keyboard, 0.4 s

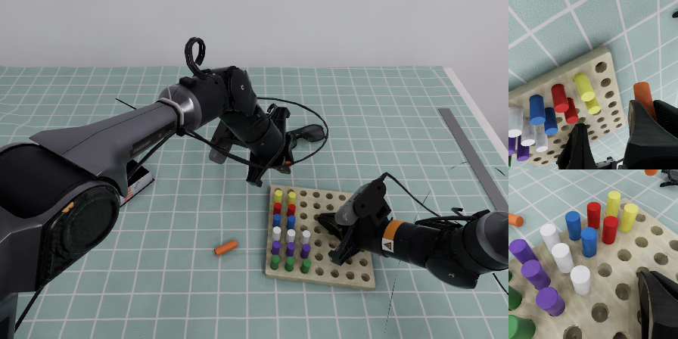R 141 529 309, -61 55 57, 69 1 73, 0. L 65 471 392, 47 87 14, 36 -33 87, 12. Camera 554, 1 78 63, 100 -2 0

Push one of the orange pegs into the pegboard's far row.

L> d7 f4 s3 k11 q6 l4 x12
